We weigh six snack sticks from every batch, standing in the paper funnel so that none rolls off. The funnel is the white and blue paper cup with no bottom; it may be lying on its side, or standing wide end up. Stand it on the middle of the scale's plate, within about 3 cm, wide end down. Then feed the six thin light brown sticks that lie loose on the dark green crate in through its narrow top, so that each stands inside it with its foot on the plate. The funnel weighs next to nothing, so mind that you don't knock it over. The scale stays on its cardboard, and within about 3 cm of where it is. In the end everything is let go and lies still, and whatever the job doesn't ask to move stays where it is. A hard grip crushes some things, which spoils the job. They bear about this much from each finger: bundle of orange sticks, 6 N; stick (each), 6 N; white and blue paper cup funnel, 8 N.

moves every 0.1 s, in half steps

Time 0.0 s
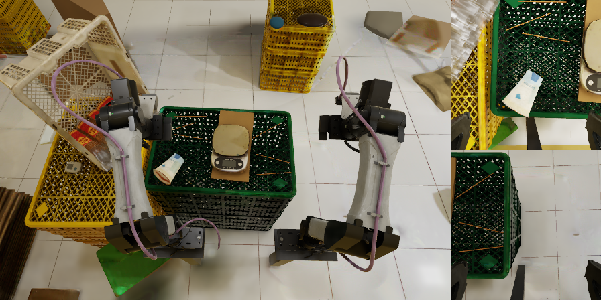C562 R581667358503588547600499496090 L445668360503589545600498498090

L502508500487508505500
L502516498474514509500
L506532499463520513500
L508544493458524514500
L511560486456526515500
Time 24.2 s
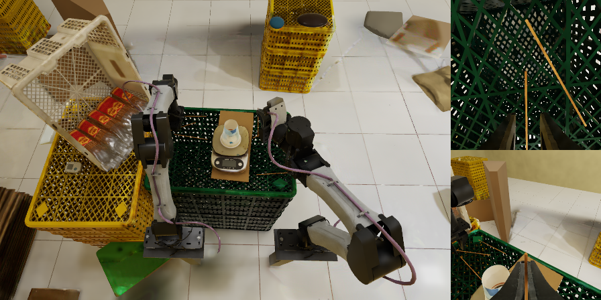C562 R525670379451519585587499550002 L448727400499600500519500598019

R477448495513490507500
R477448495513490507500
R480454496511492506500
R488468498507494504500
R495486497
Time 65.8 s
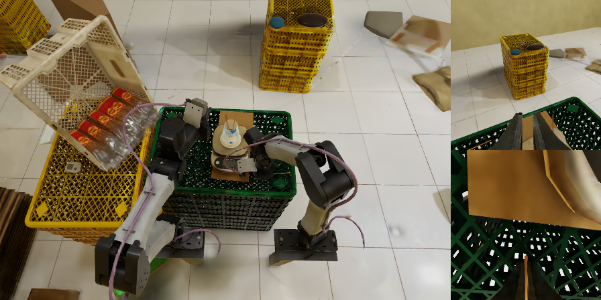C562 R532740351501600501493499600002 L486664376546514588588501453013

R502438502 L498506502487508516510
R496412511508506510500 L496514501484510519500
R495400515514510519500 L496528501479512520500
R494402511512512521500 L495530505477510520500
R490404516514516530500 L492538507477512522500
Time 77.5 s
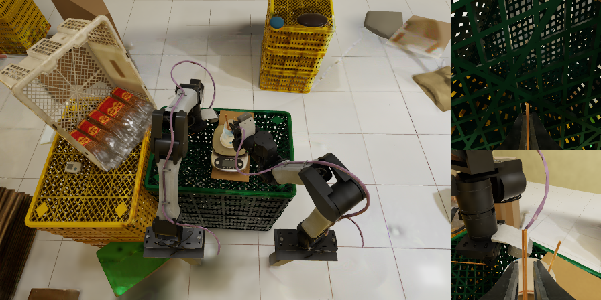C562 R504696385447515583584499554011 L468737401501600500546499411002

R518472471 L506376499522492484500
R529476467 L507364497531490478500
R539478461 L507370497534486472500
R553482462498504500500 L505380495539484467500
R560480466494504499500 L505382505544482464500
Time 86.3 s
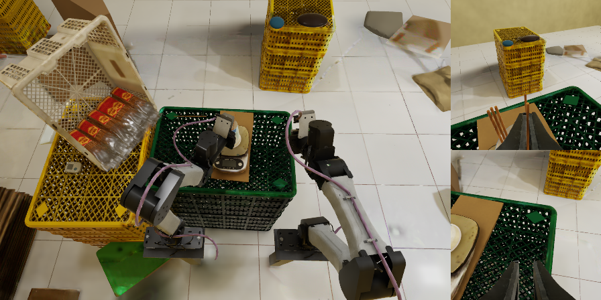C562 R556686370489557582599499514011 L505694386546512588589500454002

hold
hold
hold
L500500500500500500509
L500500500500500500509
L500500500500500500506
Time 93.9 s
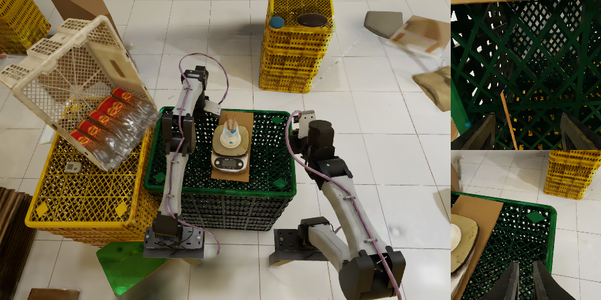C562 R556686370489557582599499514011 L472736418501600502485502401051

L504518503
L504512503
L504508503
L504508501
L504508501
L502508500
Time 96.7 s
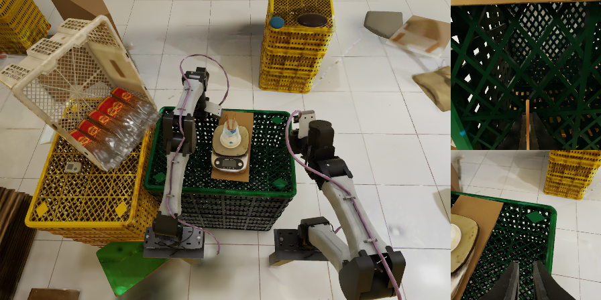C562 R556686370489557582599499514011 L472738417501600501486501401002

hold
hold
hold
hold
hold
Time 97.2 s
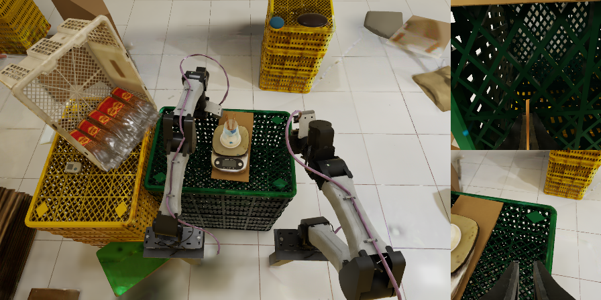C562 R556686370489557582599499514011 L472738418501600501486501401002

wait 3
L498470489
L498442481
L500408469504492491500
L503374458510486482500
L504356460518478471500
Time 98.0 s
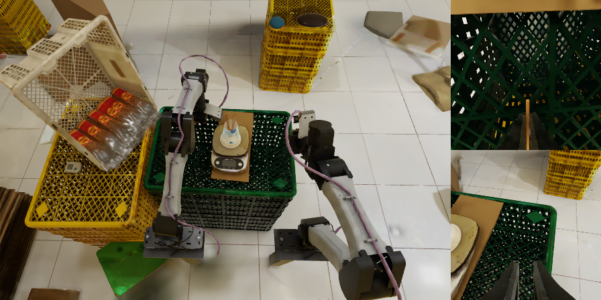C562 R556686370489557582599499514011 L473734411504600496487497401002

L509346486532472464500
L506358499537466459500
L507380497534466456500
L509392494532466456500
L515390495532466456500
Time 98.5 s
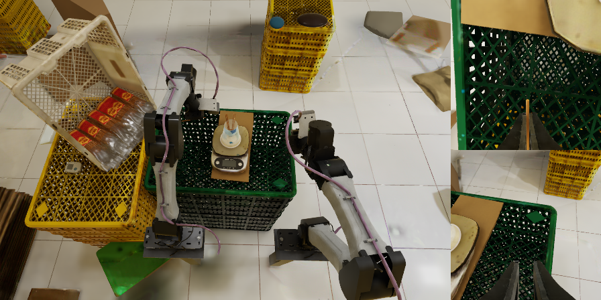C562 R556686370489557582599499514011 L473719406524596511506510401002

L517384495534466456500
L517378495536466454500
L516378493536466454500
L516380491536466454500
L516380491536466454500
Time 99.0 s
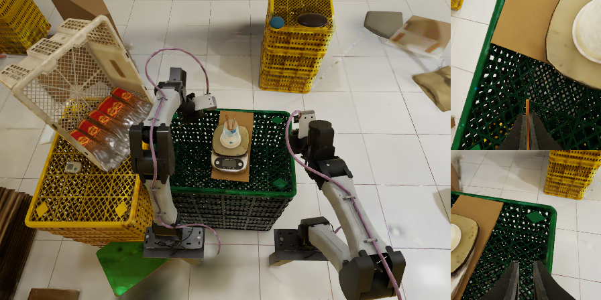C562 R556686370489557582599499514011 L476707401542586529528518406002

L517382489536466454500
L515382489536466454500
L513380488536466452500
L513380488536466452500
L511380486536466452500
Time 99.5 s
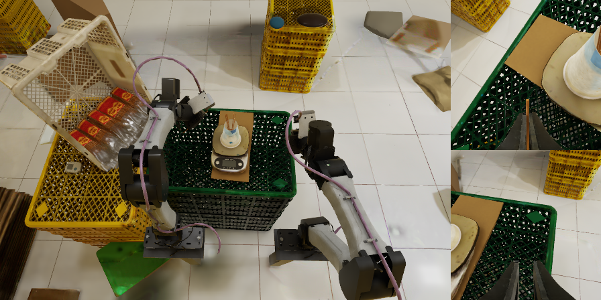C562 R556686370489557582599499514011 L479697395553570548551520416002

L511380484536468452500
L512380482538468455500
L512380480538468455500
L513382478538468453500
L515382475538468453500
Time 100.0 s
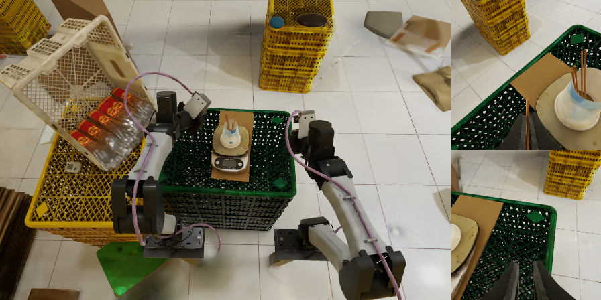C562 R556686370489557582599499514011 L481686389556550566570514430002

L514384472538466453500
L508384471540464455500
L502382470540462455500
L501374455538462457500
L502366441536462456500
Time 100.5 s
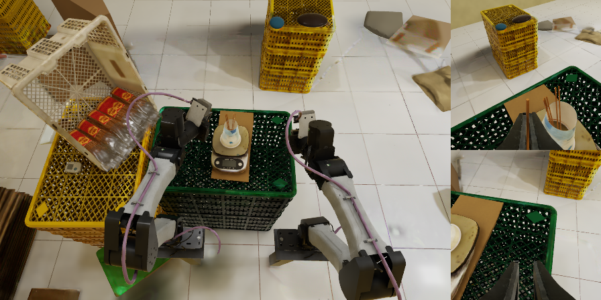C562 R556686370489557582599499514011 L487676380553528580582505443002

L495384454531470468500
L483414476523476476500
L474450499515480485500
L475466501512484490500
L480466498514488493500
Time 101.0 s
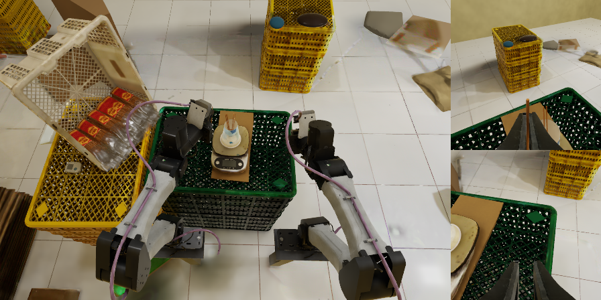C562 R556686370489557582599499514011 L488668376549518585586500450002

L482464496514490493500
L487464495513492495500
L491466494511494494500
L495478497507498497500
L498494500
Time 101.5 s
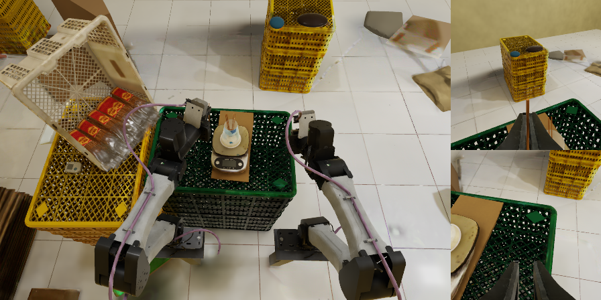C562 R556686370489557582599499514011 L486663376546511588589500453002

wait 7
L502504498
L502504498
L502504498
L527500516
L553498531
L558490537
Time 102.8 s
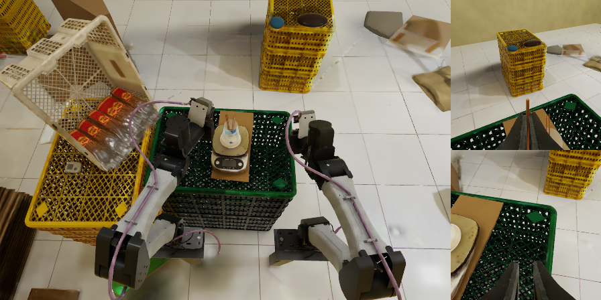C562 R556686370489557582599499514011 L491667378548517586587500451002

L561472541509496496500
L558456547514492493500
L554456544514492493500
L551480541512492492500
L545500538512490492500
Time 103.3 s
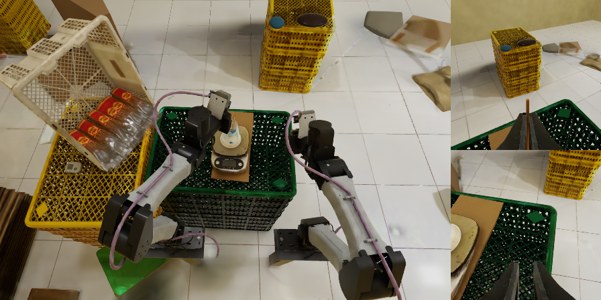C562 R556686370489557582599499514011 L503669386549517586587501451002

L537502530512492492500
L519520518510492492500
L501530504512492492500
L496536497509494494500
L499554496507496495500
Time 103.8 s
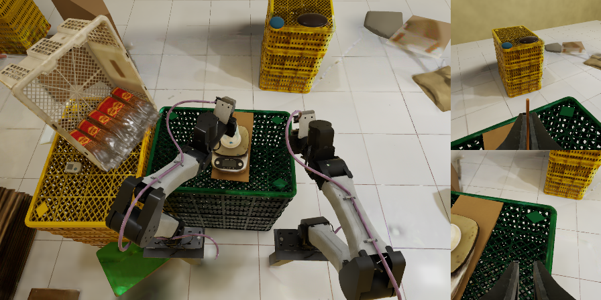C562 R556686370489557582599499514011 L506678388547516587588501452002

L501546496509498494500
L501542494509498494500
L501520496509498494500
L503508496512498492500
L502504498512498492500
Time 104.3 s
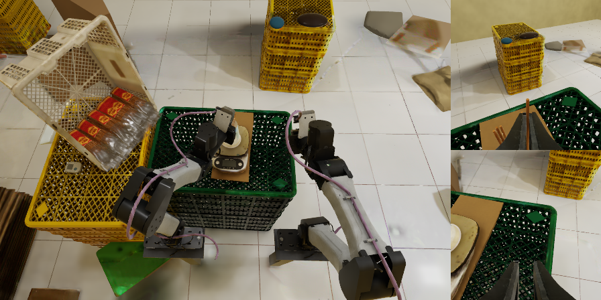C562 R556686370489557581599499514011 L505689387547515587588501453002

L503514496509498494500
L503516496505498495500
L503508496507498495500
L503504496507498495500
L501508496505498495500
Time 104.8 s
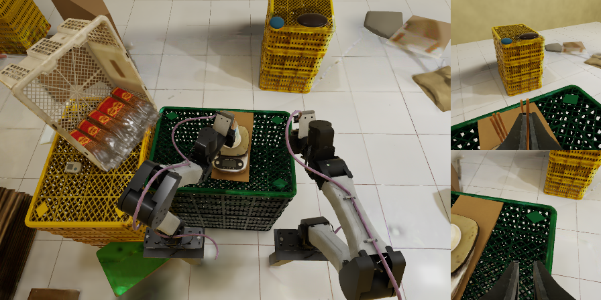C562 R556686370489557581599499514011 L505693386547514587588501453002

L501510494505498497500
L501512494
L503506496
hold
L502494498
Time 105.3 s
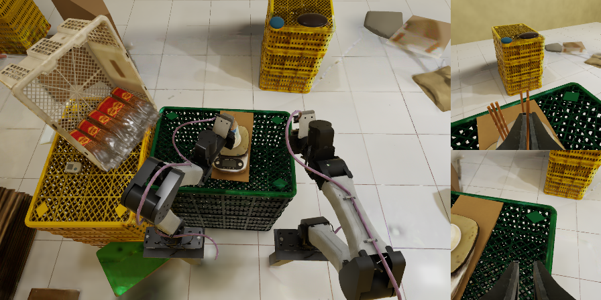C562 R556686370489557581599499514011 L505695386547513587588501453002

L503494496
L503496496
hold
hold
hold
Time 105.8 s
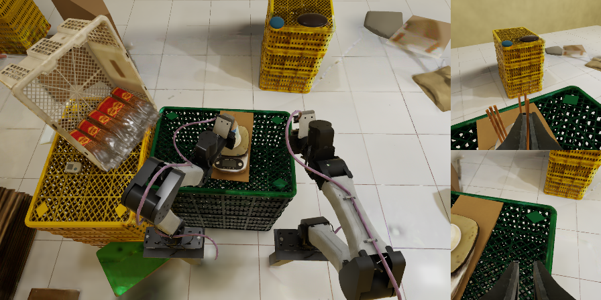C562 R556686370489557581599499514011 L505695386546511588588501453002

hold
hold
hold
L500502500498500500509
L500502500498500500509
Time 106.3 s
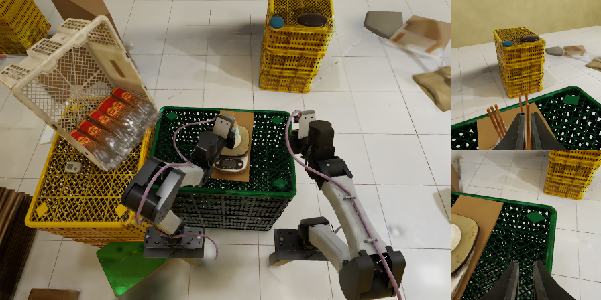C562 R556686370489557581599499514011 L505695386546511588589500454007

L500502500498500500505
hold
hold
hold
L487496475
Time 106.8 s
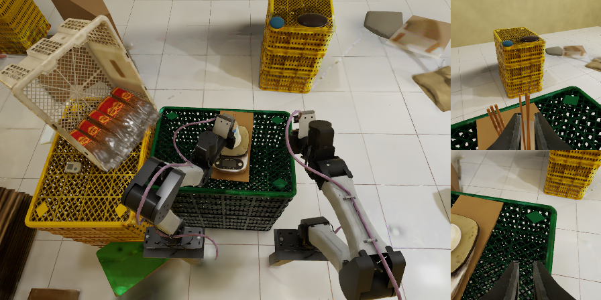C562 R556686370489557581599499514011 L505695386546511588589500454010

L472488447
L469482442
L469462442
L472466447
L471478445
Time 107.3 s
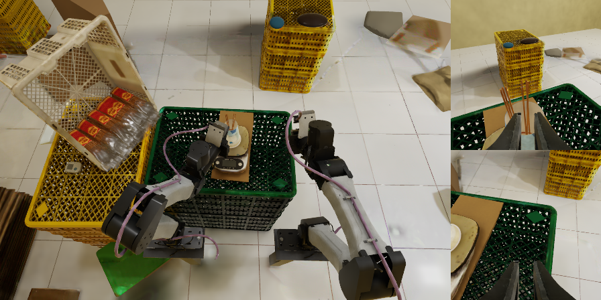C562 R556686370489557581599499514011 L499690375546509588588500453010

L479492463
L474484456497500505500
L469476442495500505500
L472476449
L484492470495500505500
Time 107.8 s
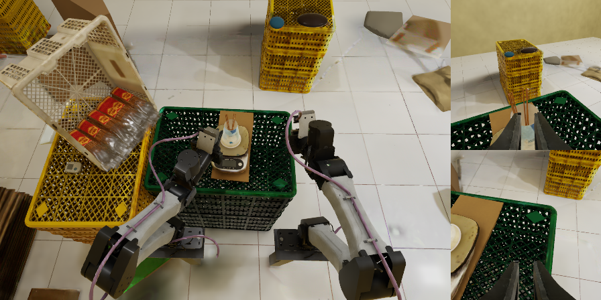C562 R556686370489557581599499514011 L494680365547504588588500453010

L495528493488500510500
L500534500488500510500
L500518500495500505500
hold
hold
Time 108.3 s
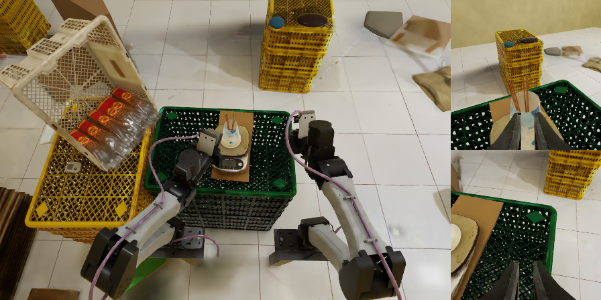C562 R556686370489557581599499514011 L494684365546511588588500453010

hold
hold
hold
hold
hold
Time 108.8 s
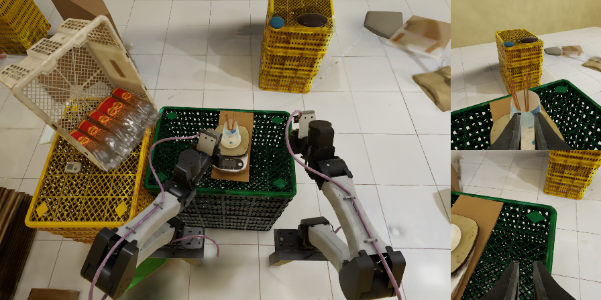C562 R556686370489557581599499514011 L494685365546511588588500453010

hold
hold
hold
hold
hold
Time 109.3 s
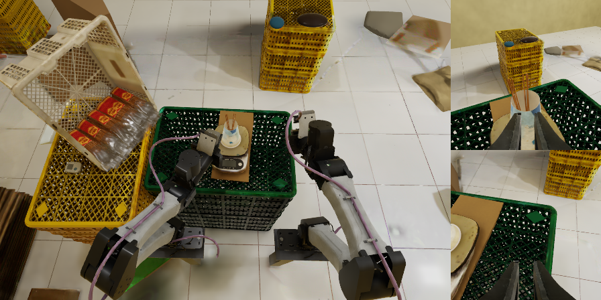C562 R556686370489557581599499514011 L494685365546511588588501453010

done
